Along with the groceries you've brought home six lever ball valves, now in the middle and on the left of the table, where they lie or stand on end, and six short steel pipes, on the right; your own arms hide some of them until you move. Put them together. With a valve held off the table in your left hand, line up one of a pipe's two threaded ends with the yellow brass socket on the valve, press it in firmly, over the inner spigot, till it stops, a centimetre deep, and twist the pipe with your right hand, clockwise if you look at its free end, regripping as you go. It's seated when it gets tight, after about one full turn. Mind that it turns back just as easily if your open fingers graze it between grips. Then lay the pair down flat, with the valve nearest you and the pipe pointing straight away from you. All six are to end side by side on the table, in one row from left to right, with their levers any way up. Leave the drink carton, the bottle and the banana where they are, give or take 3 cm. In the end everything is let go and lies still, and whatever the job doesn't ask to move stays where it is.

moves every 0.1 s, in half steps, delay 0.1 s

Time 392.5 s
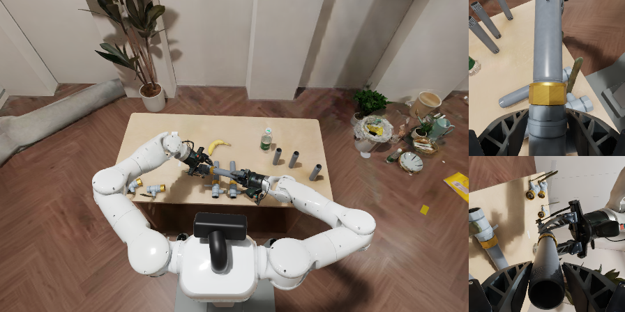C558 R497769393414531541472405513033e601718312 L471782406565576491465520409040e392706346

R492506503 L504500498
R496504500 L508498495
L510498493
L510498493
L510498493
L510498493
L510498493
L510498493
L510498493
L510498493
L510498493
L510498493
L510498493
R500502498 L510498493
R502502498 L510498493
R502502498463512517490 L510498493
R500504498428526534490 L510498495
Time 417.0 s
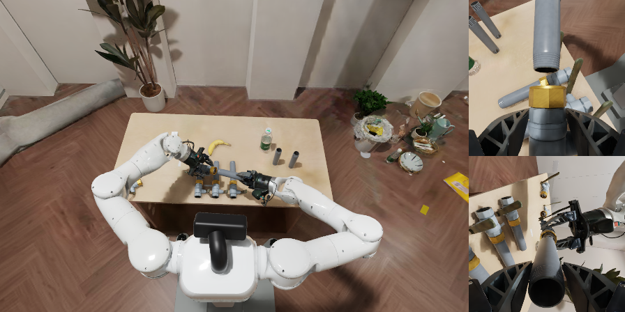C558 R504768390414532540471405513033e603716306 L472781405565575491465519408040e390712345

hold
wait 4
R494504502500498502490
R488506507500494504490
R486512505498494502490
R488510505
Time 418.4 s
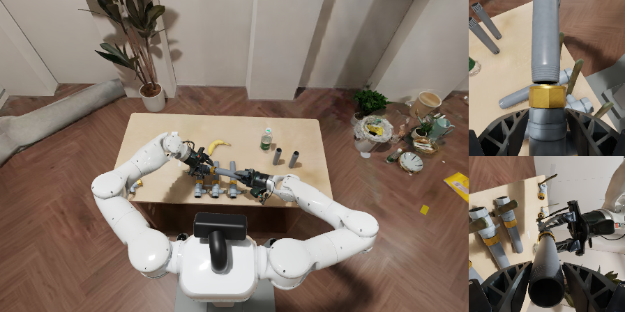C558 R501768392413530538472405512033e602717310 L472781405565575491465520408040e390712345

R494506500
R494506500
R494506500
R494506500
R496506500
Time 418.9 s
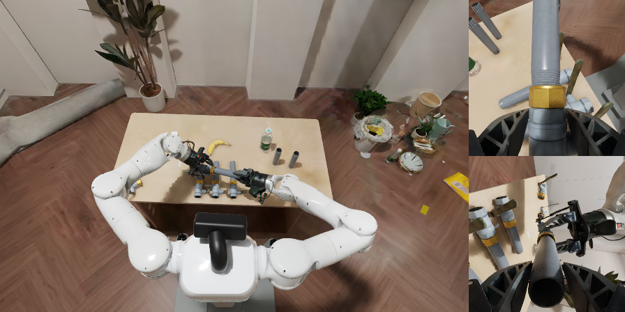C558 R500769393413530538472405512033e601718311 L472781405565575491465520408040e390712345

R492506501
R488508503
R488508505
R486508505
R486508505
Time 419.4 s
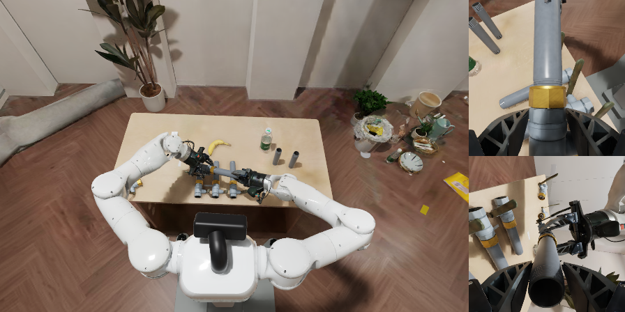C558 R498770393413530538472405512033e601718312 L472781406565575492465520408040e390712345

R488506505
R492504503 L502500498
R496504500 L506498496
R496504498 L506498494
R496504498 L506498494
R496504498 L508498493
R496504498 L508498493
R496504498 L506498494
R496504498 L508498493
R496504498 L508498493
R496504498 L508498493
R496504498 L508498493
R496504498 L508498493
R496504498 L508498493
R500502498 L508498493
R502502498 L508498493
R500502498463512517490 L508498493
R500504498426524534490 L506498496
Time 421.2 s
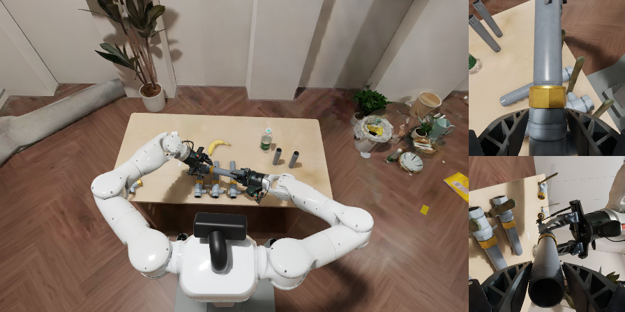C558 R497770394413530538479406525033e600719314 L471782406565576492466520408040e390712345

R498504498417528536490 L506498496
R498502498417528536490 L506498496
R498502498418526534490 L504498496
R498504498418526534490 L504498496
R498504498417528536490 L504498498
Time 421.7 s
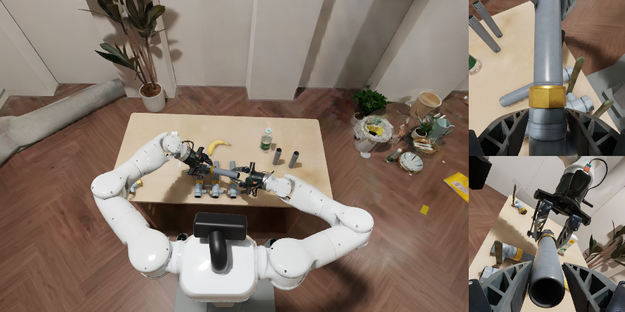C558 R497770394412530538526462589033e600719313 L472781406565576492466520408040e390712345

R498504498417528536490e500516496 L504500498
R498504498419526536490e498520496 L504500498
R498504498417528536490 L504498498
R496504498417528536490 L504500498
R496504498417528536490
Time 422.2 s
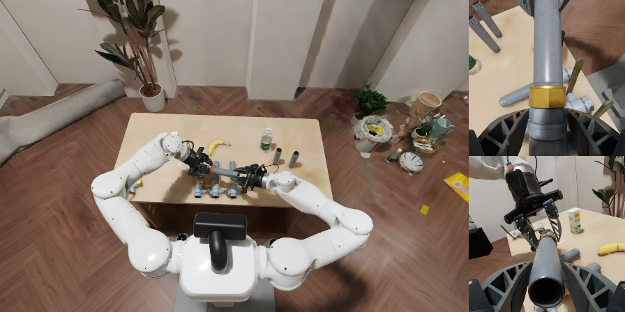C558 R497770394413530538548539579033e600721313 L472781406565576492465520408040e390712345

R496504498417528536490
R496504498419526536490
R496504498419526536490
R496502498417528536490
R496502498453516522529
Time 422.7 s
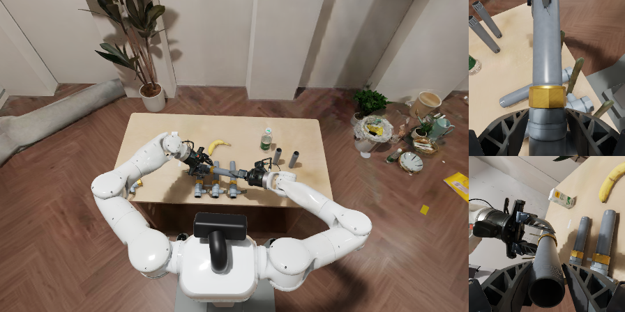C558 R497770394413530538536593509033e600723313 L472781406565576492465520408040e390712345

R496504498492502505529e498514496
R498504498500500500519e498512496 L496500502
R498508496 L490500507
R498506496 L492500507
R500504498 L494500504
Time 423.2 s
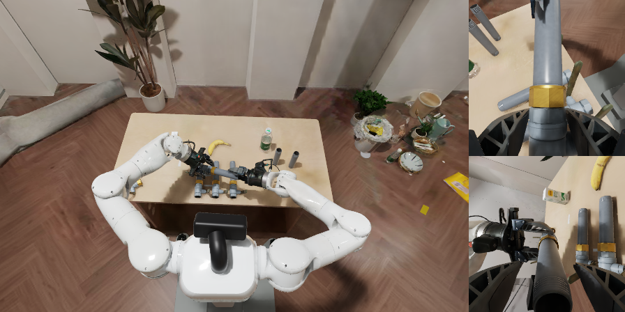C558 R496770394413530538535594506060e599725312 L473781405565575491465519409040e390712345

L496500504
R500504498541486483500 L496500502
R500504500583472464500
R500500498593468459500
R500496498593468461500
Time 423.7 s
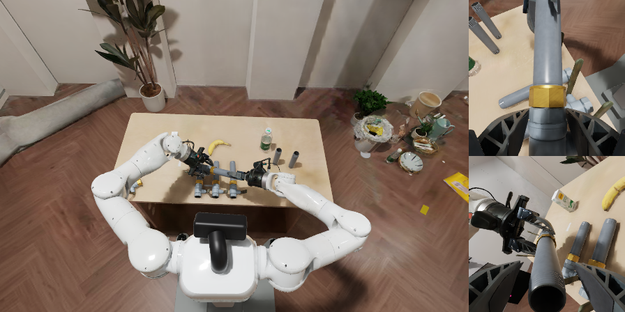C558 R496771394413530538548569555060e600724312 L472781405565575491465519408040e390712345

R502496500593468461500
R502498500593468459500
R502498502593468459500
R502498500593468459500
R504498502593468459500
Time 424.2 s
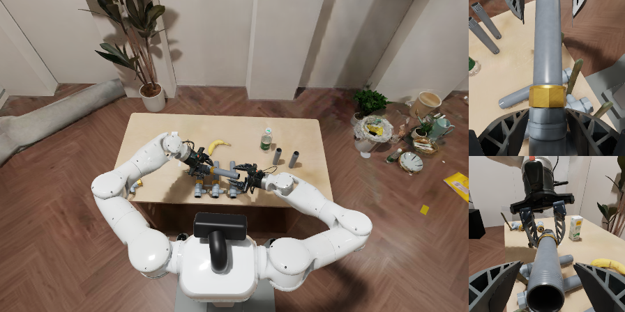C558 R496771394412530538532478592060e600723312 L472781405565575491465519408040e390712345

R502496500593468461500e501506492
R502496502593470461500e501510492
R502498500591470461500
R502498498593468461500
R502496500593468461500
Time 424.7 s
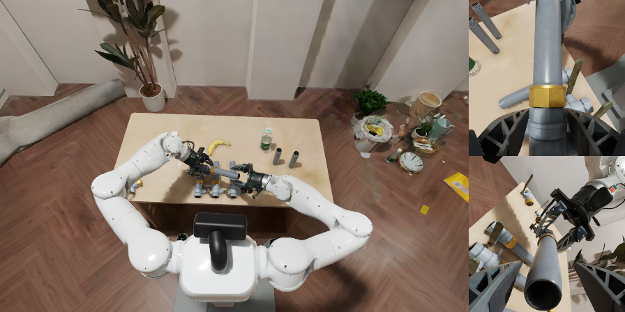C558 R497770394412530538481406529060e600723311 L472781405565575491465520408040e390712345

R502500498593468459500
R502500498595468459500
R502500500552482478460
R502500502512496495460
R502500502502500500472
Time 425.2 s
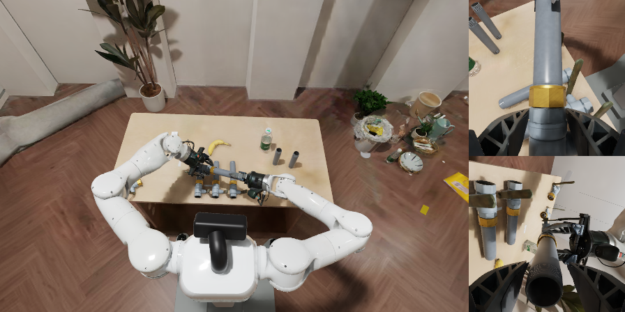C558 R497770394412530538460411477033e600723311 L472781405565575491465520408040e390712345

R500498500500500500486
R500498500500500500486
R500498500500500500486
R496498502
R494500502
R494500502465514517490
R496500502428526532490
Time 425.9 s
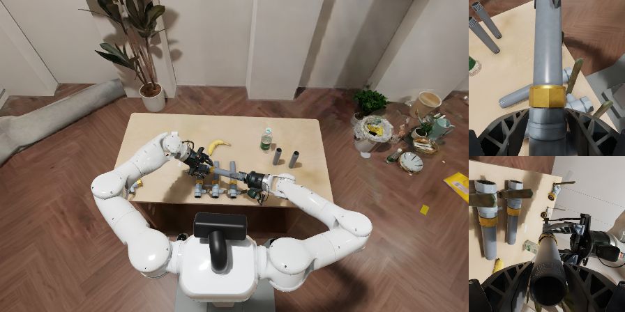C558 R496770394413530539464407490033e600724311 L472781406565575492465520408040e390712345

R496502498419526536490 L504500498
R498500498419526536490e500514494 L504500498
R498500498419526536490e500514494 L504500498
R496502498419528536490
R496500498419528536490
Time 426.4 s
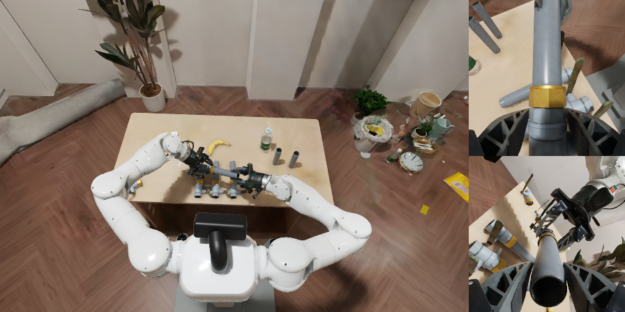C558 R497771394413530538504425566033e600725311 L472781406565575492465520408040e390712345

R496498498419526536490
R496498498419526536490
R494498498419528536490
R494498498419528536490
R494498500419526536490
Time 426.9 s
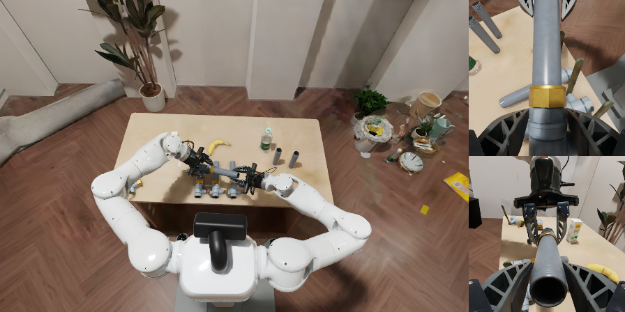C558 R496771394413530538541502591033e600727311 L472781406565575492465520408040e390712345

R496496500419526536490
R496496500420528536490e496520494
R496498500420528536490e496522494
R496498500419528536490
R496498502419528536490
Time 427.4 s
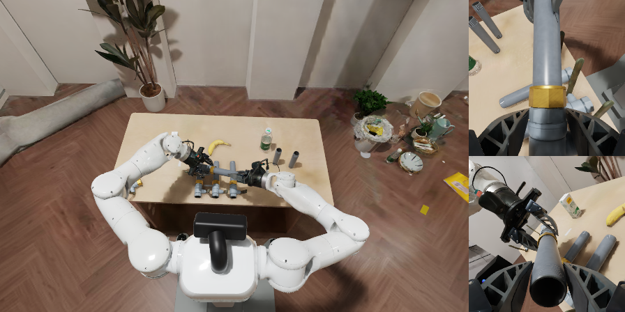C558 R496771393412530537544581538033e599730310 L472781406565575492465520408040e390712345

R496498502419530536490
R496500502419530536490
R496500500419528536490
R496500498453514522529
R496500498492502505529
